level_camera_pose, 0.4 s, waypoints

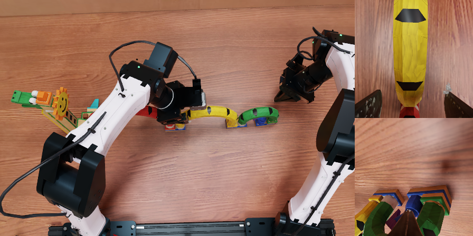R 286 822 357, -45 89 -10, 85 40 -34, 0. L 8 774 296, 48 88 -2, 3 -4 -100, 55. Camera 908, -1 94 34, 100 1 0
R572706339455589490585540466000 L502693324548588498503496400055

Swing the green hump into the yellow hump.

R571708337455588487586538466000 L502689325550587502504500400055
